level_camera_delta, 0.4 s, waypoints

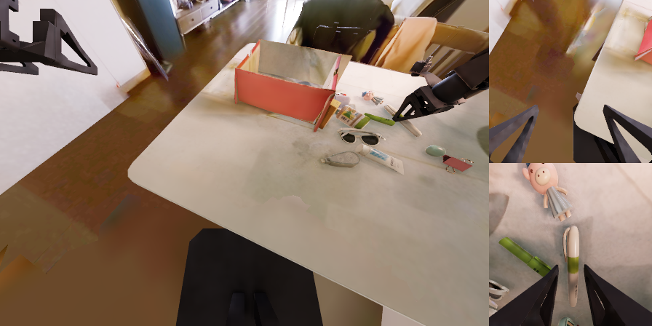R 483 309 341, -6 98 19, 96 1 27, 40. L -308 132 259, 0 86 51, 100 0 1, 99. Base. Camera 328, 1 87 50, 100 -1 0

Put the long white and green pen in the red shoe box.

R501502500499500499501 L500500500 B500500500
